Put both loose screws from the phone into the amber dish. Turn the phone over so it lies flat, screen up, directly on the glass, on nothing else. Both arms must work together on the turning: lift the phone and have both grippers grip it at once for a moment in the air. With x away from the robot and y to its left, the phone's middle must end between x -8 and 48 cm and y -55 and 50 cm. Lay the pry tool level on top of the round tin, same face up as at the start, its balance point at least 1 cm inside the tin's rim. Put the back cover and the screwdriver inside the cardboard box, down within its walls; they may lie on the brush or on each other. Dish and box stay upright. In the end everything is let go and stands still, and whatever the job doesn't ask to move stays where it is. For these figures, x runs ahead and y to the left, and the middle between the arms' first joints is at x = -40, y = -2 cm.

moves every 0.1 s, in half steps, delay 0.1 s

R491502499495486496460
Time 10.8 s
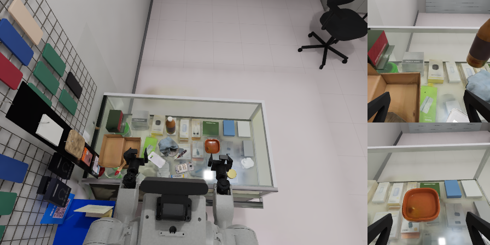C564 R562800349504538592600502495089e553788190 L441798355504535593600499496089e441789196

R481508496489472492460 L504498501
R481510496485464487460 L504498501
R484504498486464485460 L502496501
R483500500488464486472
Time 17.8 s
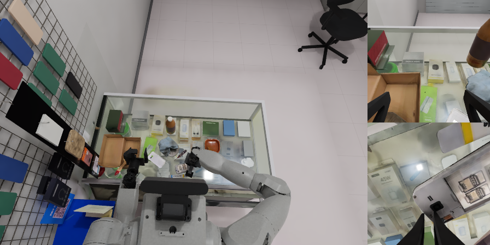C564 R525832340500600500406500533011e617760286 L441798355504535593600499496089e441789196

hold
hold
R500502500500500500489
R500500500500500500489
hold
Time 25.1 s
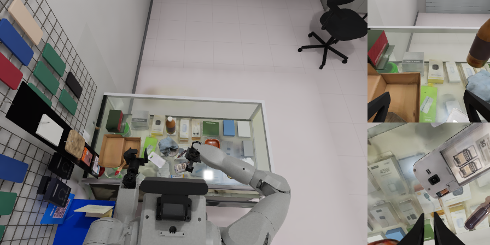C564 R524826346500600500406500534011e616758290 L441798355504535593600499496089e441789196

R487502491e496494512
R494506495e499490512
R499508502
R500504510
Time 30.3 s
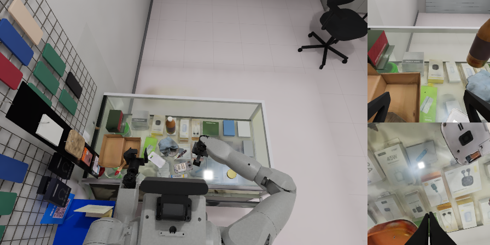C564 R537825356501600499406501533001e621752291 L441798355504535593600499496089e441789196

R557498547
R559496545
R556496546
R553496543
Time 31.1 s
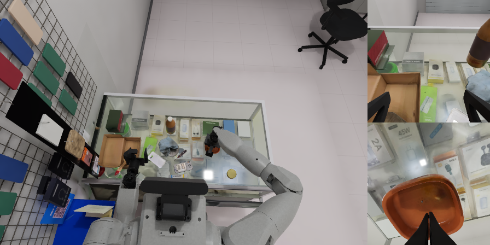C564 R555826370500600499406501534001e625747291 L441798355504535593600499496089e441789196

R519520514
R510516510
R504514508
R502512507
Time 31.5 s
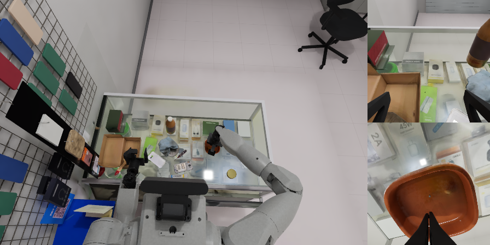C564 R559829373500600500406501535001e625747291 L441798355504535593600499496089e441789196

R502510507
R500514503
R497516500
R494514498
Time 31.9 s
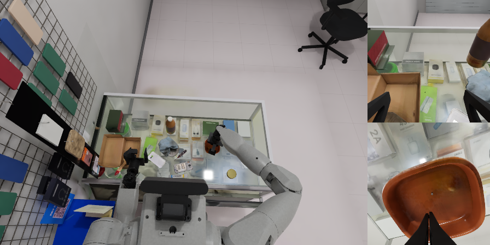C564 R561831374501600500406501535001e624748291 L441798355504535593600499496089e441789196

R494508498
R496504499
R497502500
hold
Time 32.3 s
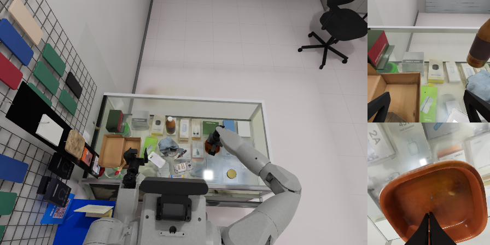C564 R560831374500600500406501535001e624748291 L441798355504535593600499496089e441789196

hold
hold
hold
R498502499500500500534
R498500499500500500534
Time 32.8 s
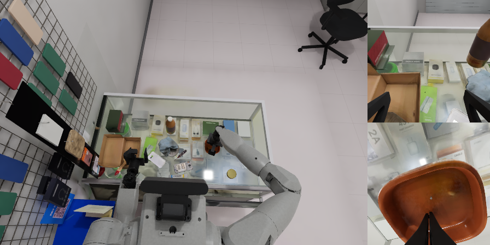C564 R560832374500600500406501534005e624748291 L441798355504535593600499496089e441789196

R499500502500500500526
R500500500500500500507
hold
hold
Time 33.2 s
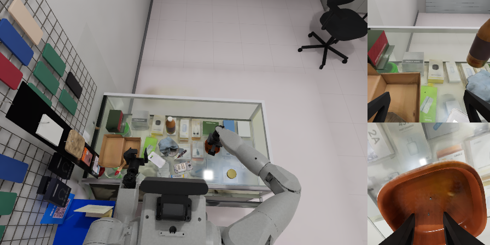C564 R560832374500600500406501534034e624748291 L441798355504535593600499496089e441789196

hold
R482466484498510503500
R461432469496520505500
R439442458497526508500
R441474459497528508500
R451498459495524506500
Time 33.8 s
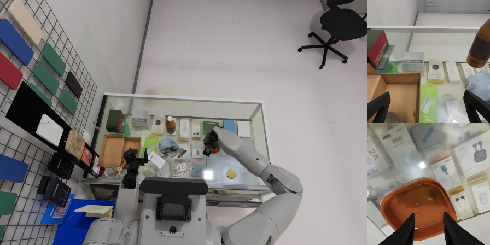C564 R551822368497600499412498547034e625748290 L441798355504535593600499496089e441789196

R451508449494522505500
R441504449494526508500
R441498455494522508500
R442498457494522508500
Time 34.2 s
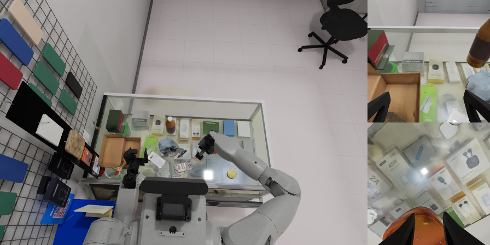C564 R541824359492600496423496563034e623752288 L441798355504535593600499496089e441789196

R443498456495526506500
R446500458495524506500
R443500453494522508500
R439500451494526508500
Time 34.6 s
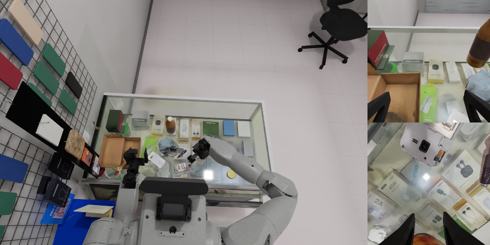C564 R532824352488599495434496575034e621756286 L441798355504535593600499496089e441789196

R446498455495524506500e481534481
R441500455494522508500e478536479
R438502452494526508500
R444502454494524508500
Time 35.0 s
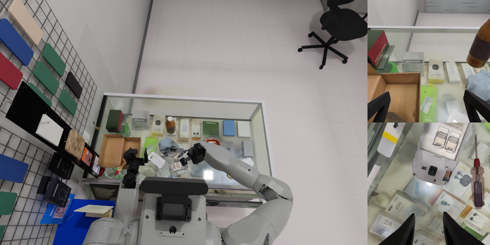C564 R522823344483598495449496586034e618761283 L441798355504535593600499496089e441789196

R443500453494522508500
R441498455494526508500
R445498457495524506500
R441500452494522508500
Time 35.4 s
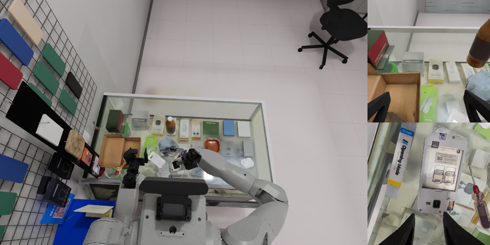C564 R511824336478597496465496594034e614767279 L441798355504535593600499496089e441789196

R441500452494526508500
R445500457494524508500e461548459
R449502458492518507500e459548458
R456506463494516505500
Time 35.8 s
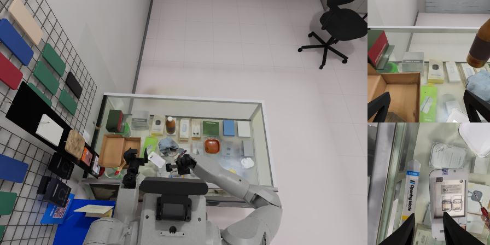C564 R500823328472596498483497599034e608775273 L441798355504535593600499496089e441789196

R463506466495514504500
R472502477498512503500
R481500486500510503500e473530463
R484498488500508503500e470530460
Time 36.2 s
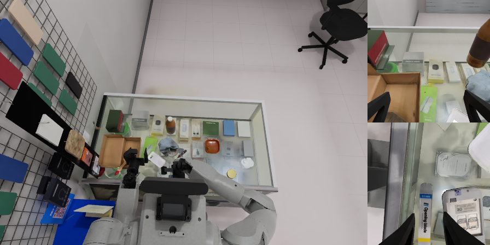C564 R495824323471596498490500600034e603780268 L441798355504535593600499496089e441789196

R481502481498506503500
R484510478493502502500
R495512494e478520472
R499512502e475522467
